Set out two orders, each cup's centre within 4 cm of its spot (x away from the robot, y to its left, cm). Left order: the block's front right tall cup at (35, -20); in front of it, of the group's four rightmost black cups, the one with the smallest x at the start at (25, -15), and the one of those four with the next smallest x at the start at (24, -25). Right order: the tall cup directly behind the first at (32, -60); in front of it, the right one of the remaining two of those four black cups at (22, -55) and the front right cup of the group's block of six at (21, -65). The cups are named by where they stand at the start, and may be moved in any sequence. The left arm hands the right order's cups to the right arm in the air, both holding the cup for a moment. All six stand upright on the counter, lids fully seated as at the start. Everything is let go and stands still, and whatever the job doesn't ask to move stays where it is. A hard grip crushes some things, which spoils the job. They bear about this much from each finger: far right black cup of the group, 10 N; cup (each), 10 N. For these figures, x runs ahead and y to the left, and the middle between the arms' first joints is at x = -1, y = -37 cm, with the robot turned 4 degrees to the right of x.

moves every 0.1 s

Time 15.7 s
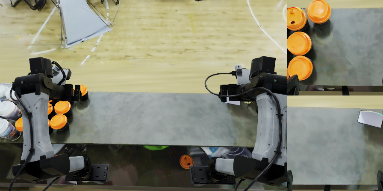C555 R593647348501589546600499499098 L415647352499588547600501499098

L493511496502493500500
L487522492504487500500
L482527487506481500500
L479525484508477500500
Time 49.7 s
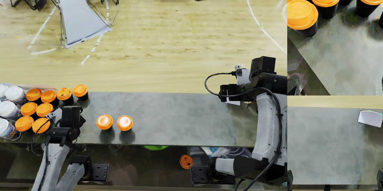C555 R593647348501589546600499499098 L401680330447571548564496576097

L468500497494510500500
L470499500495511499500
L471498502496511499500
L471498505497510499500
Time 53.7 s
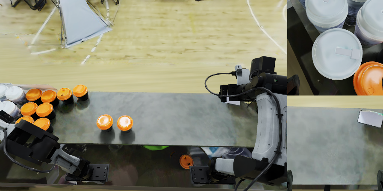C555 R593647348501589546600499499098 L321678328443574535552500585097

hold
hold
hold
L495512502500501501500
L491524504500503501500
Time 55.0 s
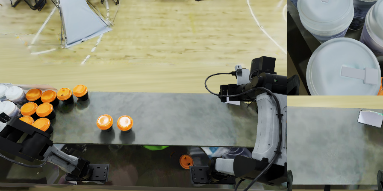C555 R593647348501589546600499499098 L313688331443573537555500584097

L498512507
L496506508
L495503508
L495503508
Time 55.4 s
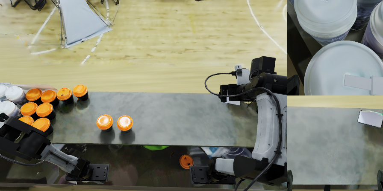C555 R593647348501589546600499499098 L311689331443574537555500584097

L498504507
L500503506
L502503506
L503503506
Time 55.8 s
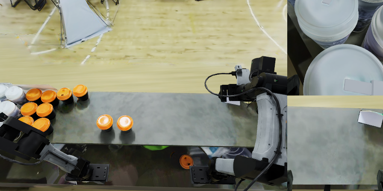C555 R593647348501589546600499499098 L310689332443573537555500584097

L503504505
L503504505
L503503504
L502502503
hold
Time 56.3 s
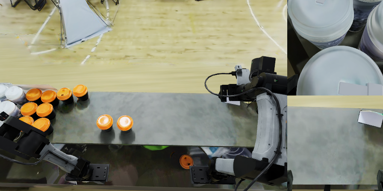C555 R593647348501589546600499499098 L310690333444574538555500583097

hold
hold
hold
hold
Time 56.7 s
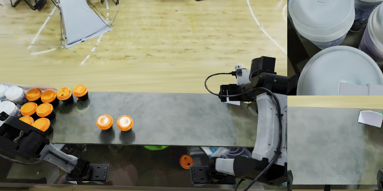C555 R593647348501589546600499499098 L310690333443574537554500584097

hold
L501501500500501500488
L501501500500501500488
L501501500500501500493
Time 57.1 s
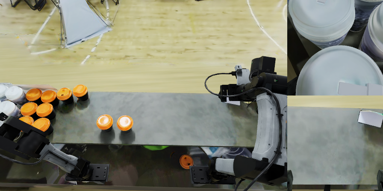C555 R593647348501589546600499499098 L310690333443574537554500584086

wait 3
L500495499
L499489499
L498472499
L495456499
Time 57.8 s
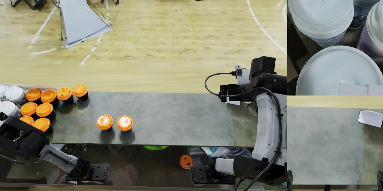C555 R593647348501589546600499499098 L311687333446576536554499584086

L492437500501500504500
L493427500502501505500
L494427500502501505500
L495433500502501505500
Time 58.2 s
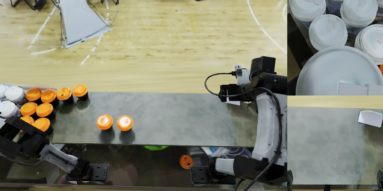C555 R593647348501589546600499499098 L311666333446576536554499584086

L496458500501501504500
L496482500
L498499499
L498503498
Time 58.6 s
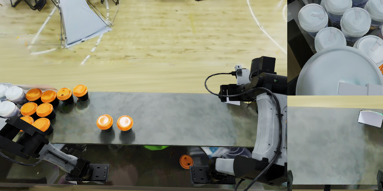C555 R593647348501589546600499499098 L310660333444574537555500584086

L498499498
L499496499
L500496500
L500498500
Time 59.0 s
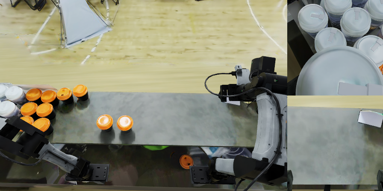C555 R593647348501589546600499499098 L310659334444574537555501583086

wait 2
L513498506501502500500
L525496512501504500500
L537496515500506500500
L545491520501508501500
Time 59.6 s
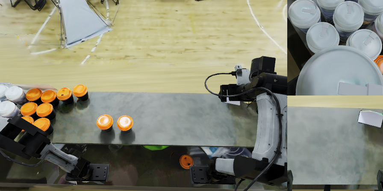C555 R593647348501589546600499499098 L315661337447576539559500581086

L547487520501508502500
L546489518502507502500
L546494516501507501500
L545497515501507501500
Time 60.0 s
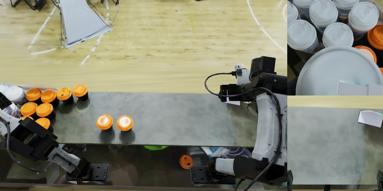C555 R593647348501589546600499499098 L329658343451575544567500575086

L544497514501506501500
L544497513501506501500
L544498512501505502500
L543499511501504501500
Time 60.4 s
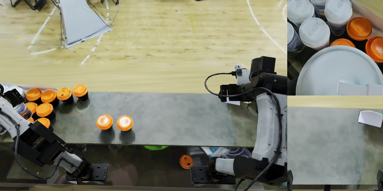C555 R593647348501589546600499499098 L343658349455575549574500567086

L542501509501504501500
L541502508501503501500
L541504507500503501500
L542504507500503501500
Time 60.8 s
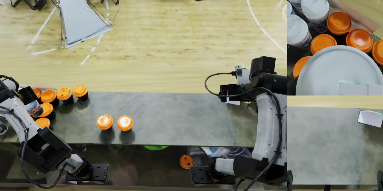C555 R593647348501589546600499499098 L356658354460575553580500560086

L541505506501503501500
L540506505501503501500
L540507504501503501500
L540507503500503500500
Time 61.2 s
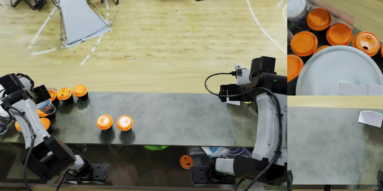C555 R593647348501589546600499499098 L370659358465574557585500552086

L539508503500502500500
L539509502500502500500
L539512501500502500500
L538512500500502501500
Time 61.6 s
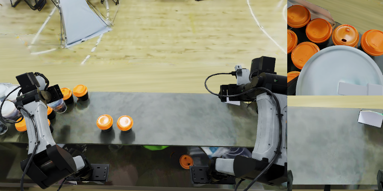C555 R593647348501589546600499499098 L384662361471575560590499545086

L538511500501501501500
L537512500501501501500
L536512499501501501500
L536513499500501501500
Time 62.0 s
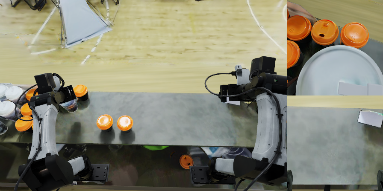C555 R593647348501589546600499499098 L399664364476574562593500536086

L536514499500501501500
L535514499501501501500
L534514498501500501500
L534513498501500501500
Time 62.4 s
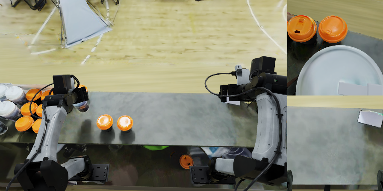C555 R593647348501589546600499499098 L413668366481575564596500528086

L534513499502500501500
L533514499502500501500
L533515499501500501500
L532516499500500501500
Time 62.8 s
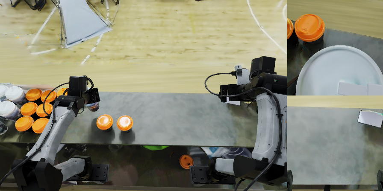C555 R593647348501589546600499499098 L427670367487574566598499520086

L532518501500500501500
L532521501499500501500
L533521501499501501500
L532520501500501501500
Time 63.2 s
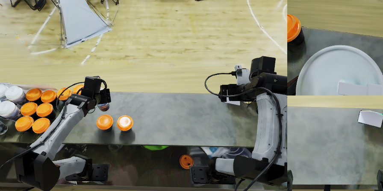C555 R593647348501589546600499499098 L441673369493574567599499512086

L532520501500501502500
L532520500500501502500
L528522500500500502500
L522521501500499502500
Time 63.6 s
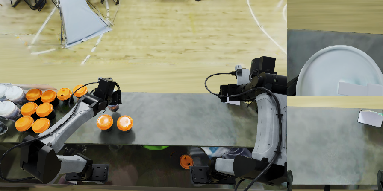C555 R593647348501589546600499499098 L454678371498574567600499505086

L511518499
L504520498500497502500
L500520498501497501500
L498524496500497502500
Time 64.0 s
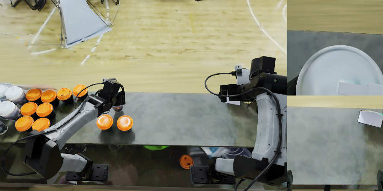C555 R593647348501589546600499499098 L457681372499573568600498504086

L498525495499497503500
L497519495499497503500
L496517495500496502500
L495516495500496502500
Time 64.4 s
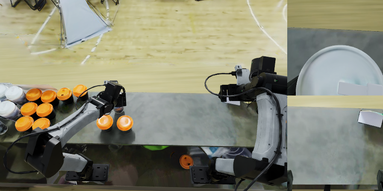C555 R593647348501589546600499499098 L458685372499573568600498504086

L495518495500496502500
L495518495500497502500
L495518495499497503500
L494516494499497503500
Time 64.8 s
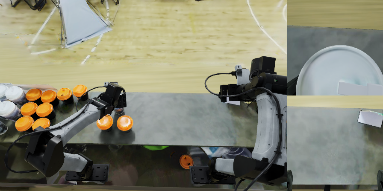C555 R593647348501589546600499499098 L458688372499574568600498504086

L495513495500497503500
L495510495500497502500
L495509495500497502500
L495509495500497502500
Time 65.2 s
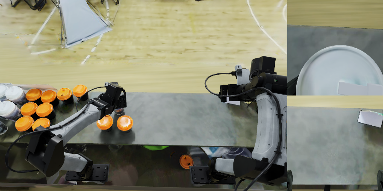C555 R593647348501589546600499499098 L458688372498574568600499504086

L495509495500497502500
L495507496500497502500
L497503498
L497502498
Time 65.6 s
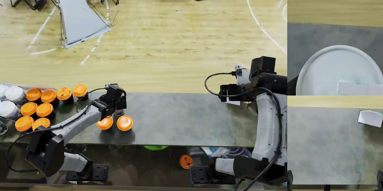C555 R593647348501589546600499499098 L457690371496573568600500506086

L497502498
L498502498
L498502498
L498502498
L498502499
L499502498
L499502499
L499502499
L499502499
L499502499
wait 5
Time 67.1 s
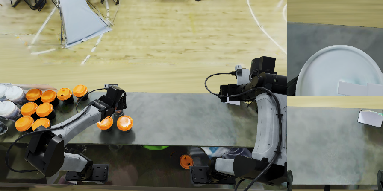C555 R593647348501589546600499499098 L457690371495573568600500507086

L500501499499500500512
L500501499499500500512
L502497502501500499507
L504492506503500498500
